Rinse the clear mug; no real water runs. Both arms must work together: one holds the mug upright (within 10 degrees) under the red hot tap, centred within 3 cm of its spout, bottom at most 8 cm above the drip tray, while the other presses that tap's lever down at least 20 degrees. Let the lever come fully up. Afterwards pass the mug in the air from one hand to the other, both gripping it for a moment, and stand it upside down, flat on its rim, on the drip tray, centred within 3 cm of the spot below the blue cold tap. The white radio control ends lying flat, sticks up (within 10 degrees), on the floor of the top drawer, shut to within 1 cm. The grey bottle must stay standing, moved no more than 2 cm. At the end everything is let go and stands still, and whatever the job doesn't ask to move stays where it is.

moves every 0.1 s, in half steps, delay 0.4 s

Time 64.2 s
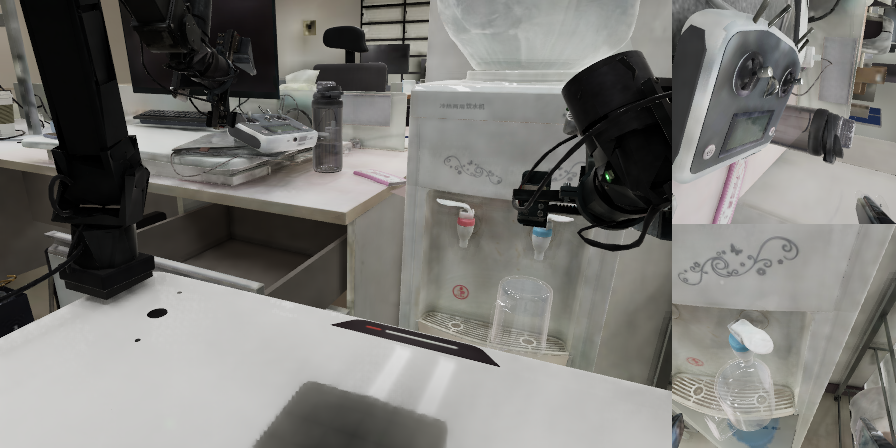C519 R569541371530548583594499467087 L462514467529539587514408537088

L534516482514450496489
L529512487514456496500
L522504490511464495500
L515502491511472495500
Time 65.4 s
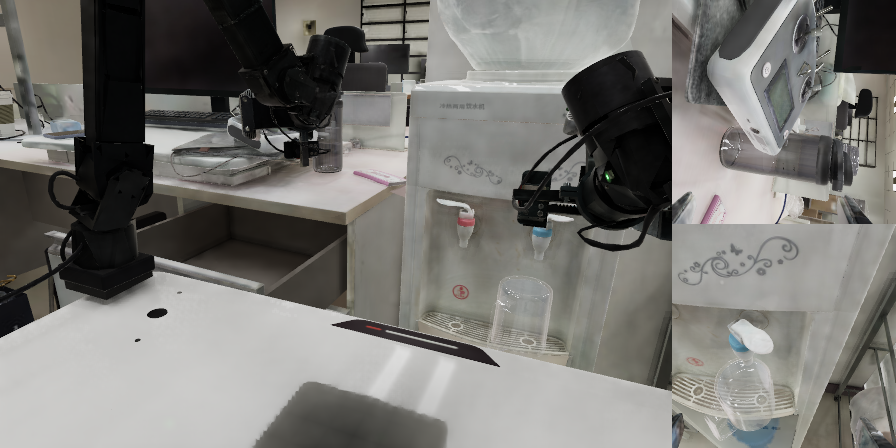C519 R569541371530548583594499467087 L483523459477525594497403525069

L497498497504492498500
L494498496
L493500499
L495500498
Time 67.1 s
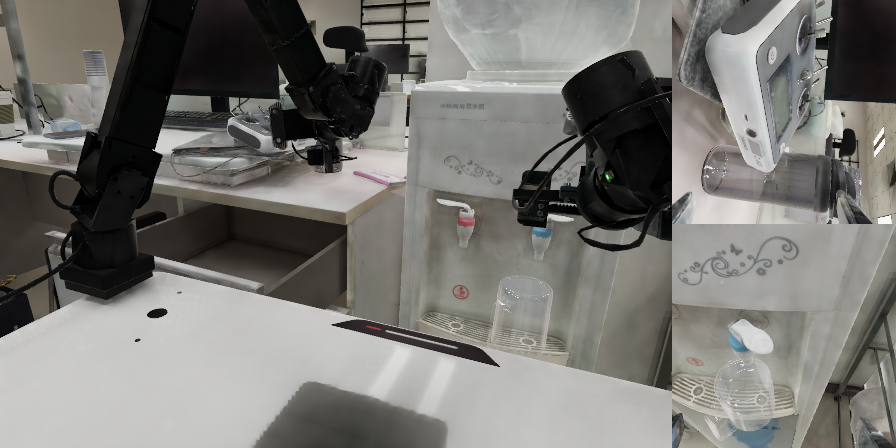C519 R569541371530548583594499467087 L487527468457519588494402518069

L498516552503474505500
L488516541501480506500
L478506532500488504500
L471502529499494503500
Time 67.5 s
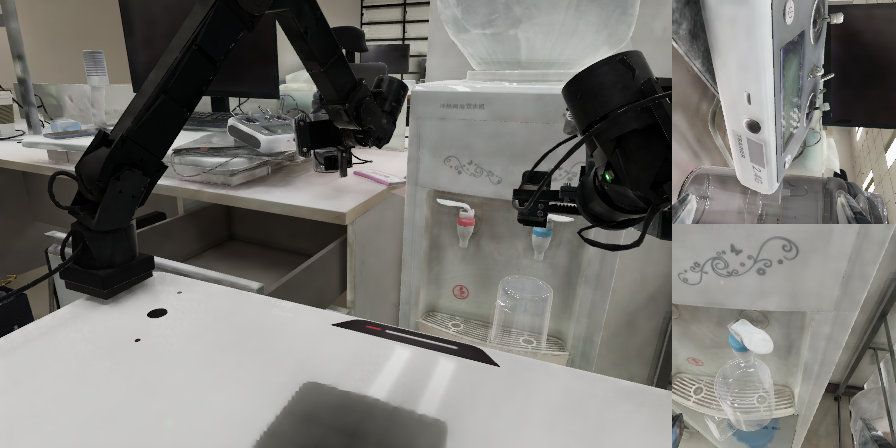C519 R569541371530548583594499467087 L491531481439514578493401512069

L469498528
L471500529
L474502530
L477500531
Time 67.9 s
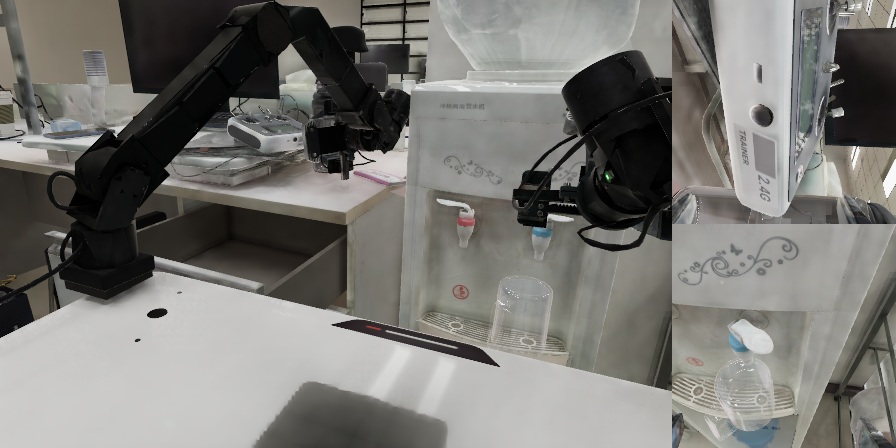C519 R569541371530548583594499467087 L488533490430511571494401510069

L477502531
L477504531
L486502522
L496500511
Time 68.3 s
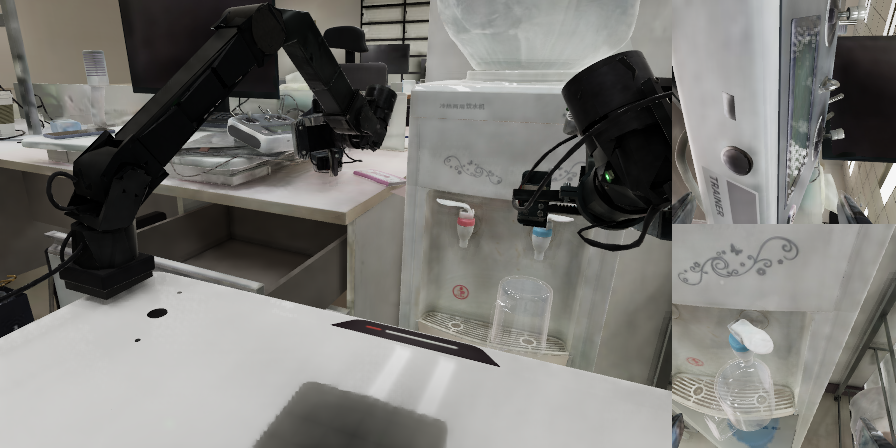C519 R569541371530548583594499467087 L483533494429511570494401509069

L503500505498504501460
L504500505500504500460
L503498503500502500460
L502492504500500500460
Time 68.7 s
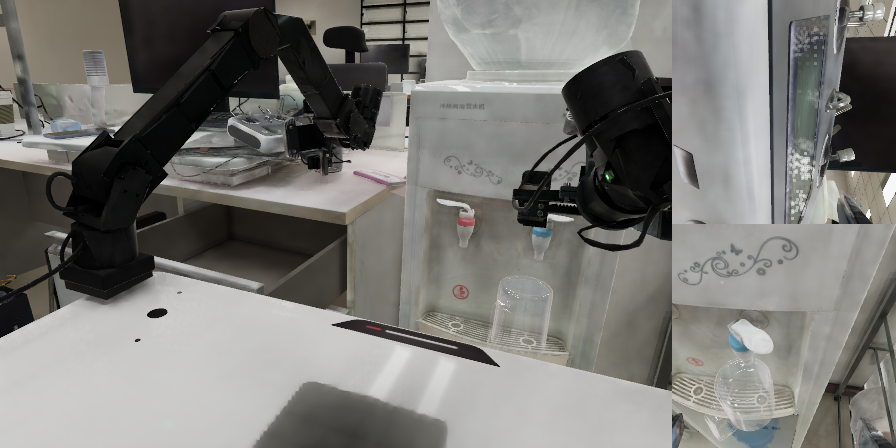C519 R569541371530548583594499467087 L478534498429511569494401510069

L501496502500502500460
L501496502501500497460
L501496502
hold
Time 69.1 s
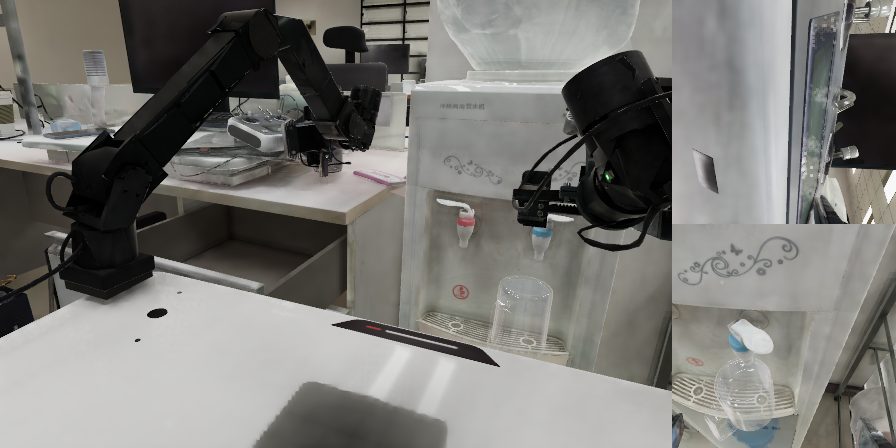C519 R569541371530548583594499467087 L479534499430511570495401511045

L504474498
L505448497
L505430496
L506424495502500499460
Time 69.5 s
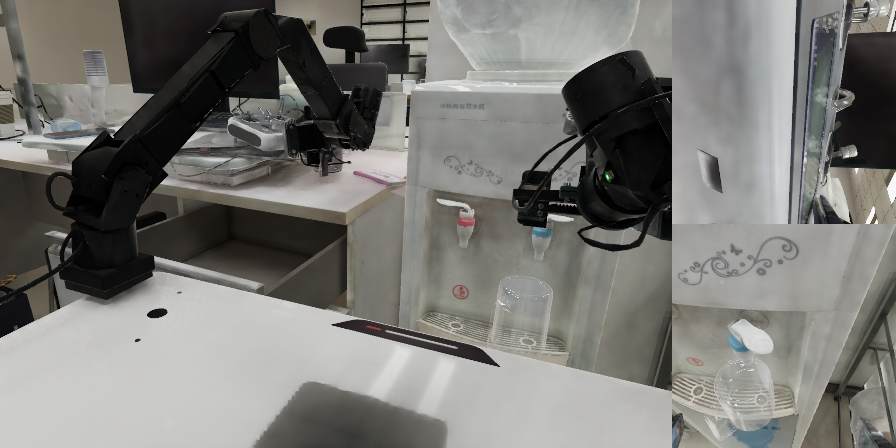C519 R569541371530548583594499467087 L479534499430511570495401511045

L503446492503496503460
L494464492503494503460
L492478493503492503490
L491480491502492504490
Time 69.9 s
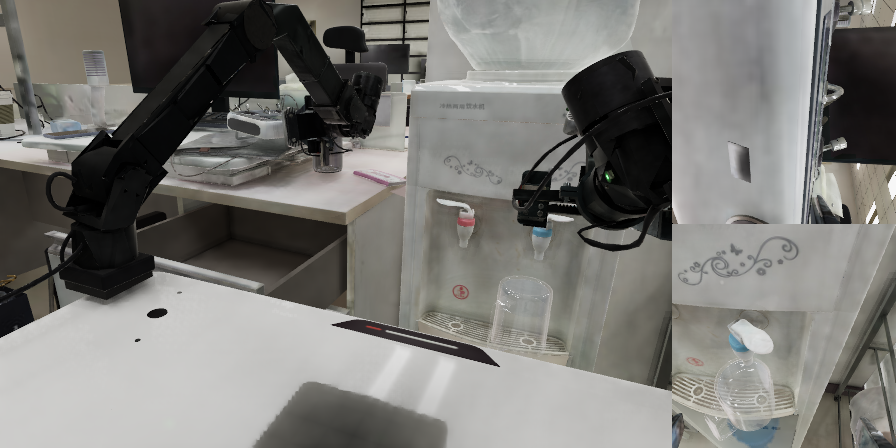C519 R569541371530548583594499467087 L480527499432514572494401513042

L490480492503492503490
L490478493503492503490
L490480493503492503490
L493484494503492501490
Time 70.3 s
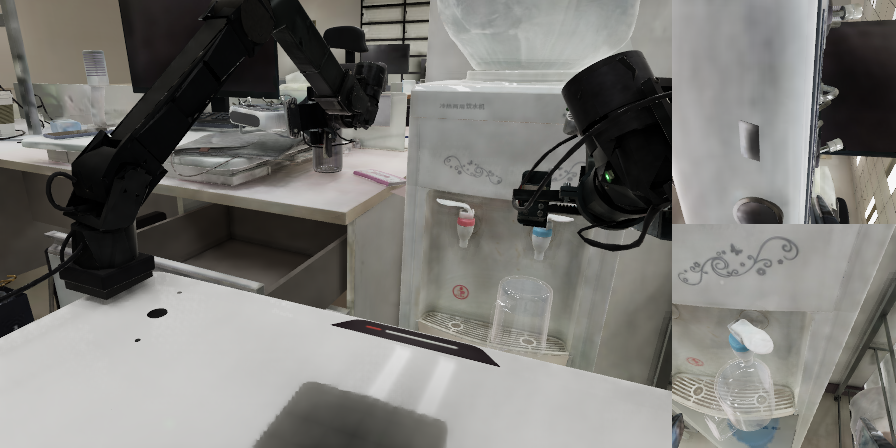C519 R569541371530548583594499467087 L481525499433513573494401513042

L497490497
hold
hold
hold
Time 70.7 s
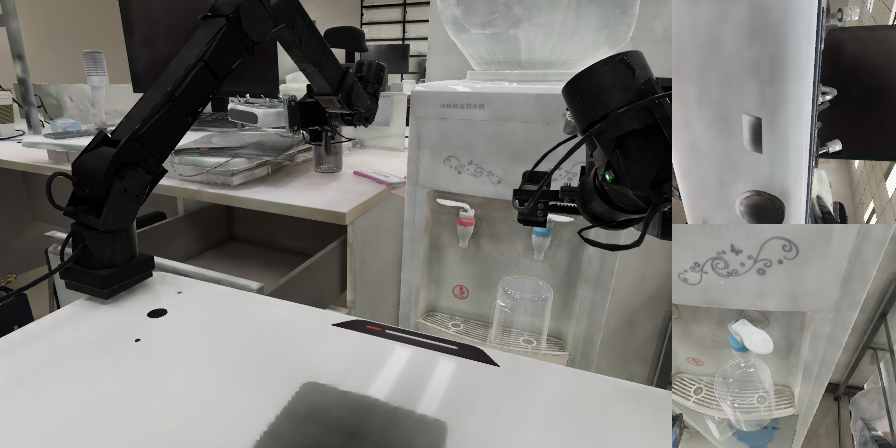C519 R569541371530548583594499467087 L480523498431512571495401511042

L496498469497502499490
L492496440496504495490
L484496428495508494490
L476500429493514494490
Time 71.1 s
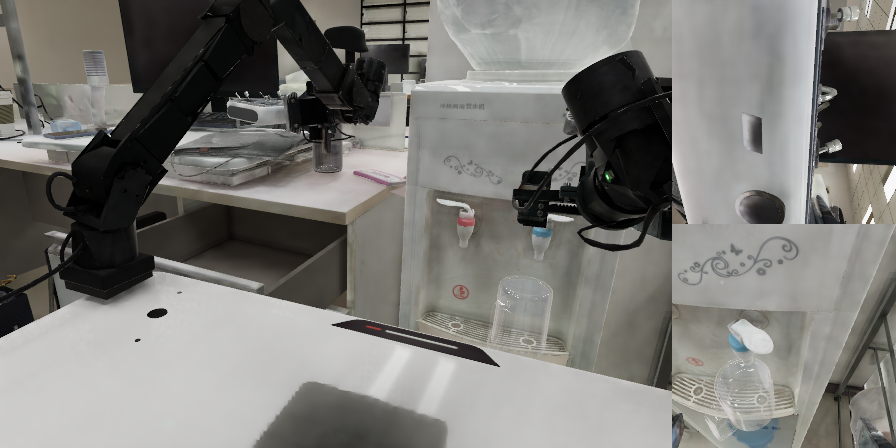C519 R569541371530548583594499467087 L480522498430512571494401511042

L472506436492518493490
L484504466496512495490
L486504465496514495490
L477508451494518496490
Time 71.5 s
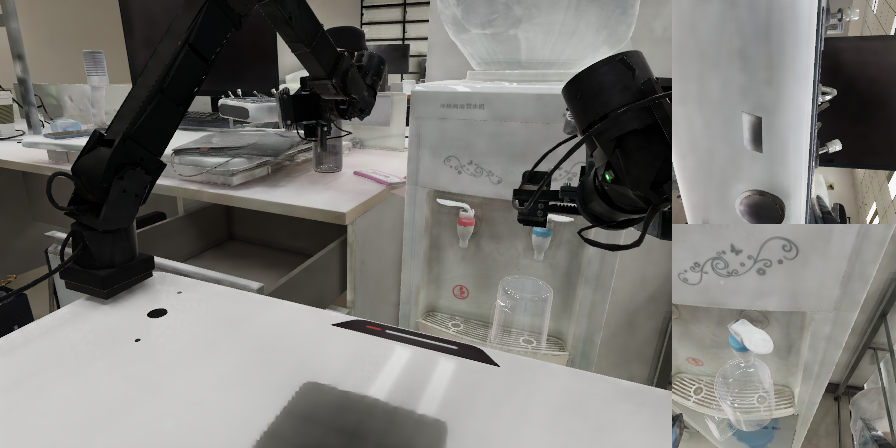C519 R569541371530548583594499467087 L477520485434516573493401515042

L469504437494520496490
L486502465497514497490
L489504466497514497490
L484510452494520496490
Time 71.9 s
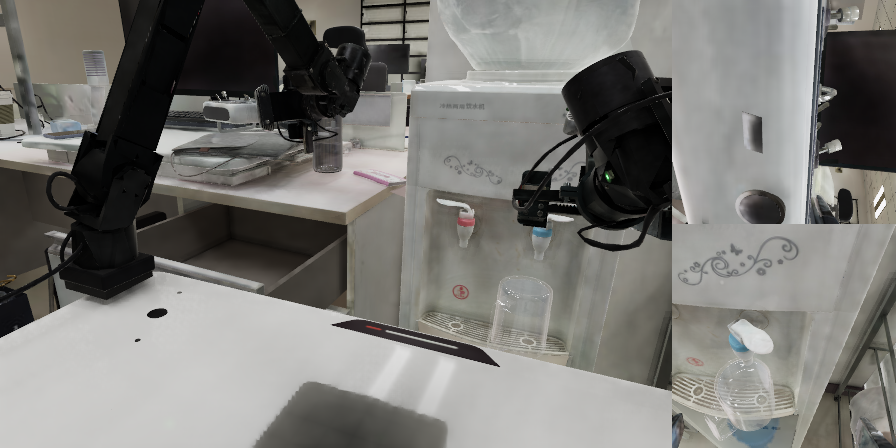C519 R569541371530548583594499467087 L471520475440520578491402519042

L471506438492520497490
L486504465497514497490
L489506466496516495490
L483508453493520494490
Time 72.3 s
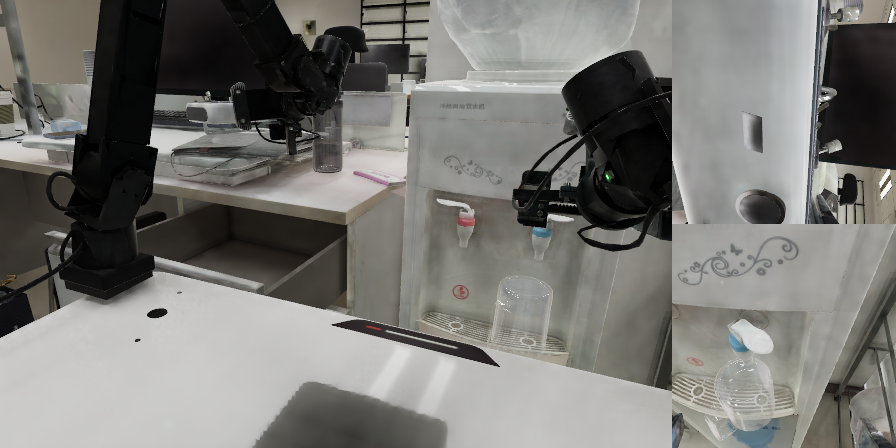C519 R569541371530548583594499467087 L467519467446523581491403521042

L473506437492522497490
L487508462493516499490
L489516463490516498490
L484518452489518494490
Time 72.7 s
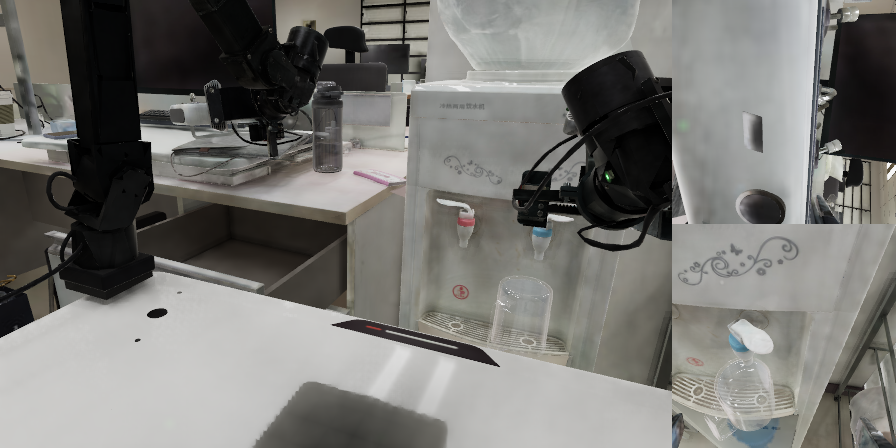C519 R569541371530548583594499467087 L461518455456527586490404525042

L474520439487518495490
L472530440480514494490
L474540444473512490490
L482540456476508491490
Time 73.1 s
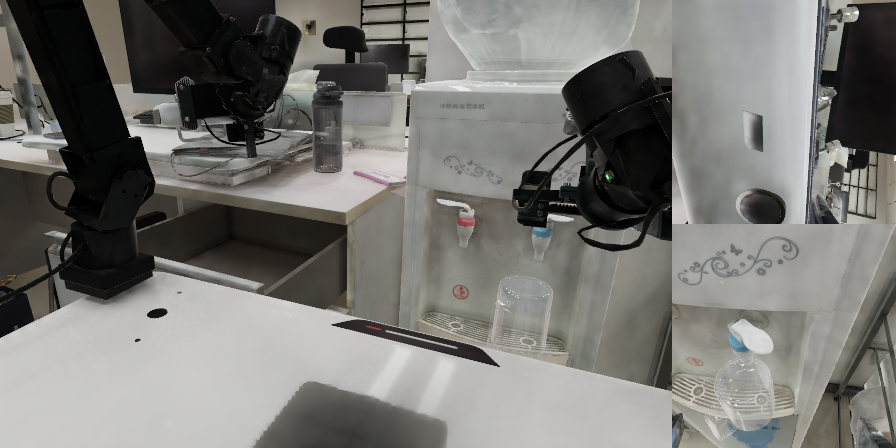C519 R569541371530548583594499467087 L456518447463530588490405528042

L485552463476506491490
L486564465473504490490
L490554474479502492490
L499562487484502494490
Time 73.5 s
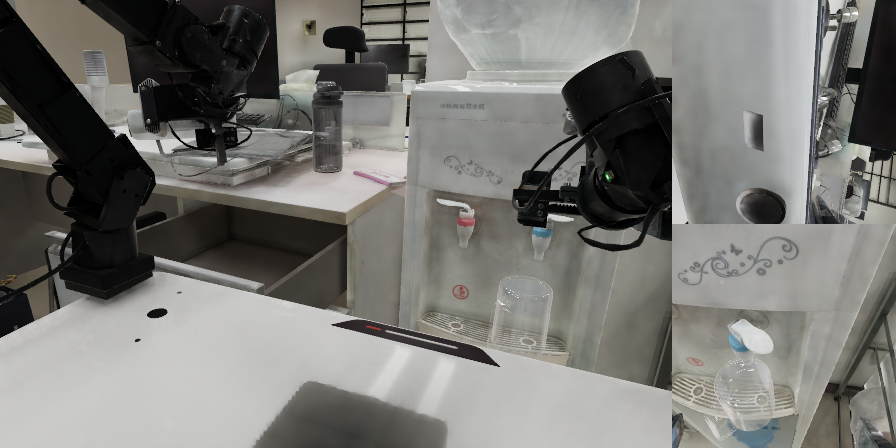C519 R569541371530548583594499467087 L449521435470541586489409539042

L504570498490502493490
L505564502492502493490
L509562505496502491490
L510564511498500492490
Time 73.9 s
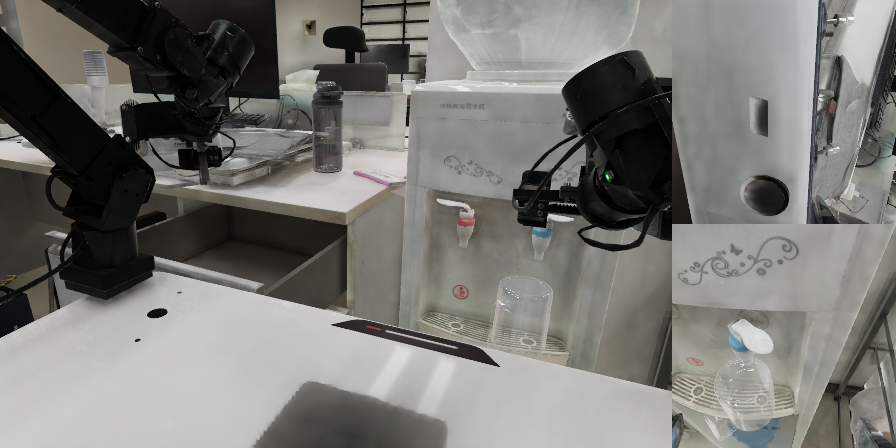C519 R569541371530548583594499467087 L446531429472553580486415551042

L511564510498500492490
L510562513501500493490
L511564515503500492490
L510554513503500492490
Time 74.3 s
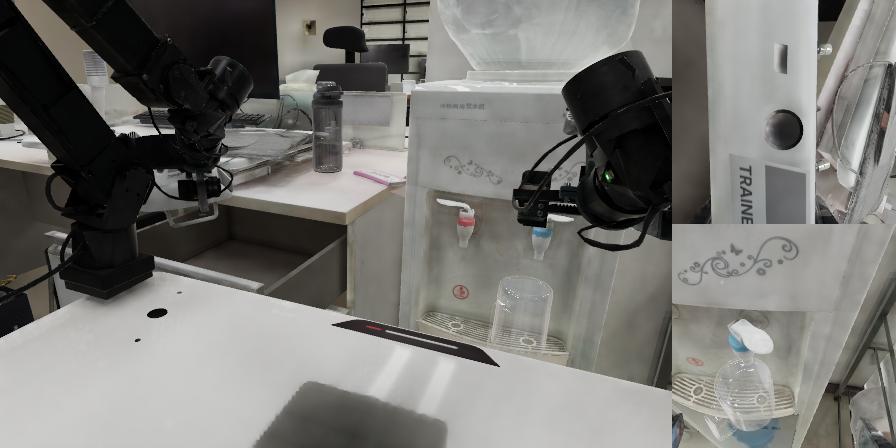C519 R569541371530548583594499467087 L445544427473559576485419557041

L518550525510502493490
L522554538518500496490
L517532532516500497490
L517518536521500497490
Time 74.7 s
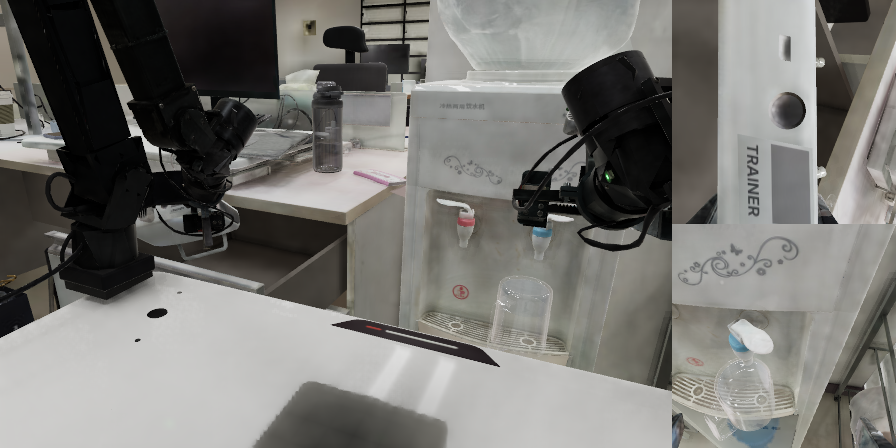C519 R569541371530548583594499467087 L445559428473562573485422561041

L515526537521498502490
L509524524514498502490
L507518519514498502490
L501520517512498503490
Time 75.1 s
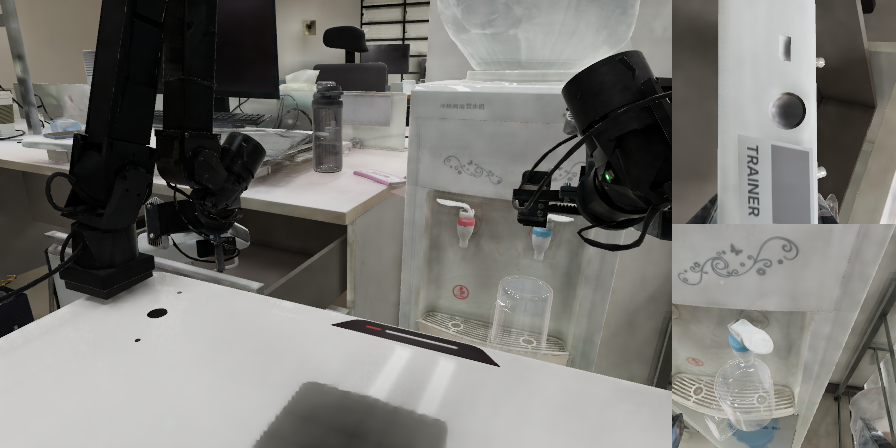C519 R569541371530548583594499467087 L448567433474559577485419557041

L501522513510498502490
L501514506509500500490
L501516502
L503518501503502501490
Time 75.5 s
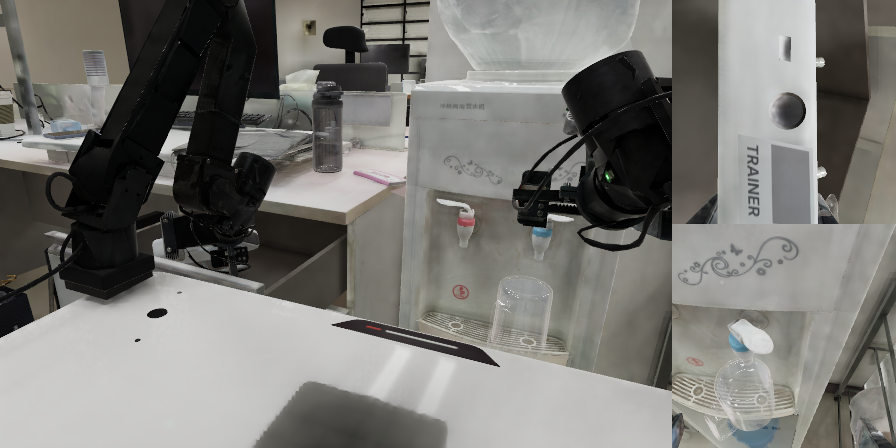C519 R569541371530548583594499467087 L451573438474552581486415550041

L504522500
L503524497
L505526496496504502490
L506530495496506500490
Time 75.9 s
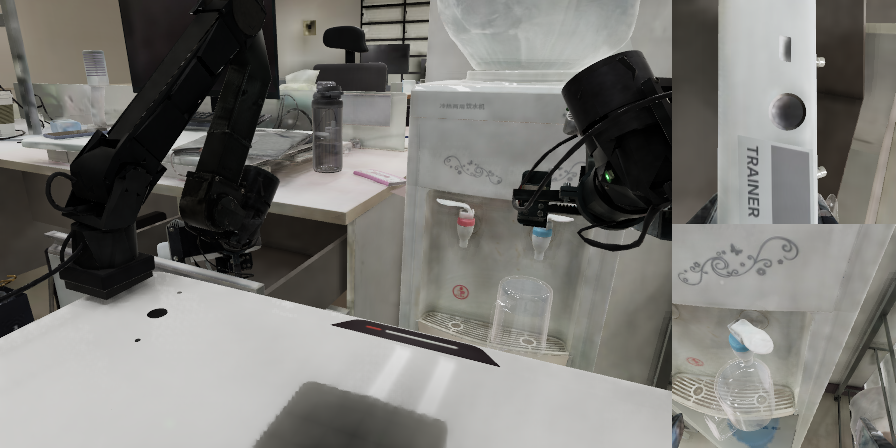C519 R569541371530548583594499467087 L452575442472546584486411544041

L505528491494506501490
L506524489491508500490
L504524485490508498490
L504524485490508498490
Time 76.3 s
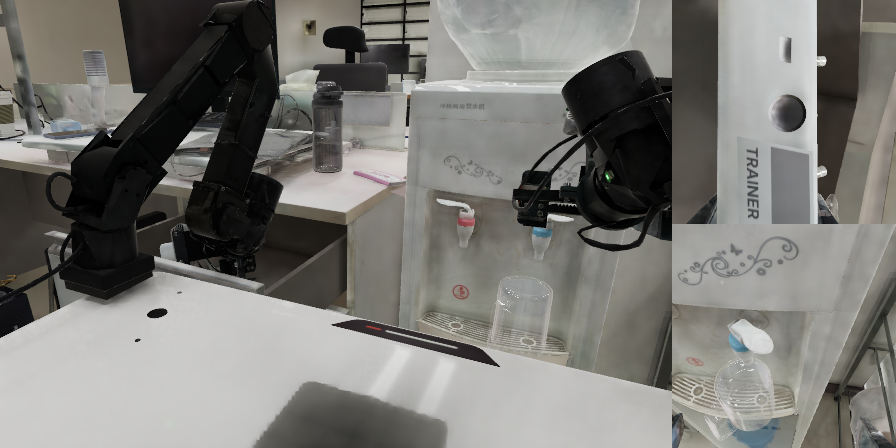C519 R569541371530548583594499467087 L453576444470542586486409540041

L504522485488508499490
L504522485488508499490
L505522487488508499490
L504520489491508500490
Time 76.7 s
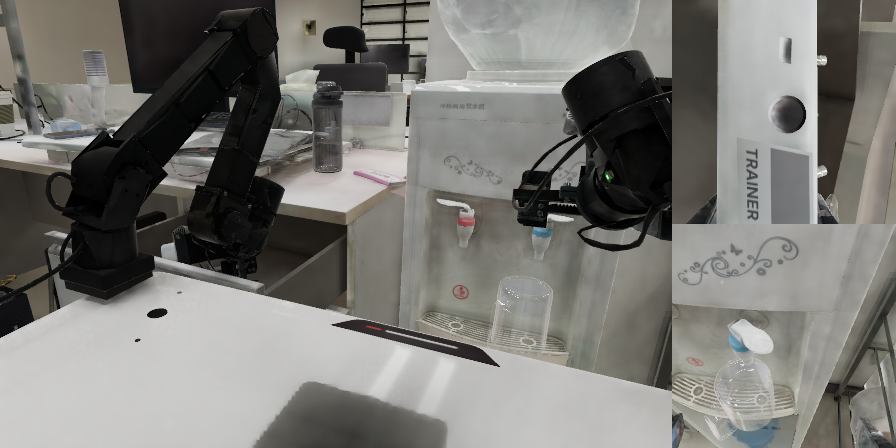C519 R569541371530548583594499467087 L453577444469541586486409539041

L502518490491506500490
L502514495492504502490
L500512496494502501490
L500510496
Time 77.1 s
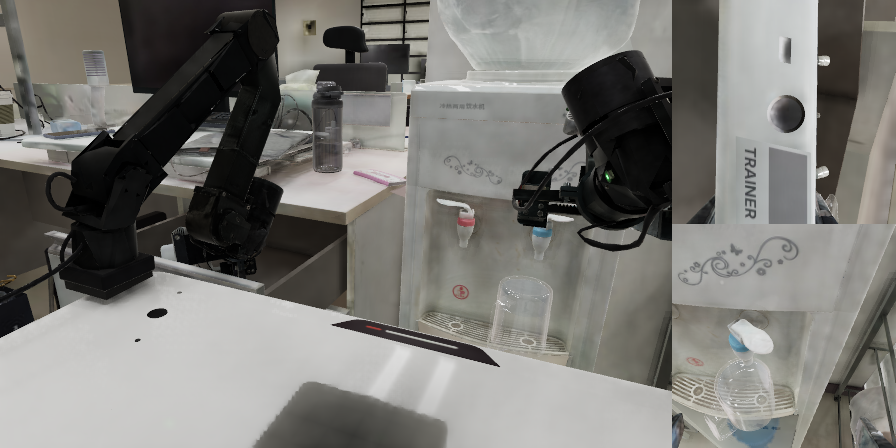C519 R569541371530548583594499467087 L453577443471542586486409539041

L498510496
L498508496
L497506497
L497506497
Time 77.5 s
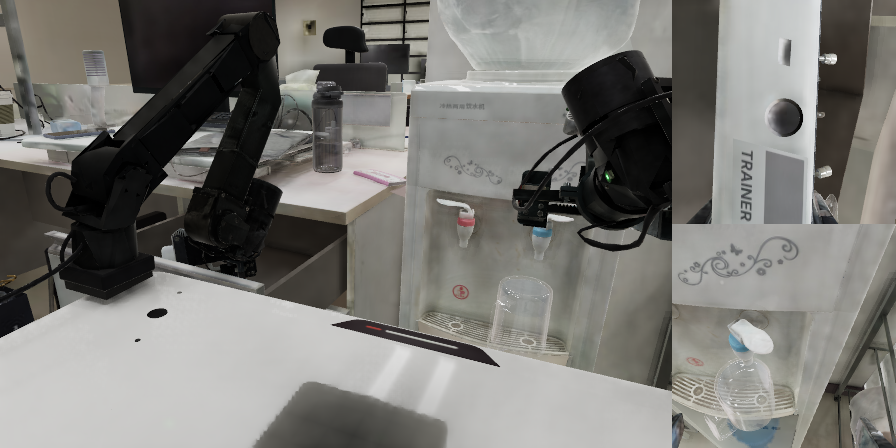C519 R569541371530548583594499467087 L453578443472543586486410541041

L497506497
L497506497
L497512497494500501540
L497520499491500500540
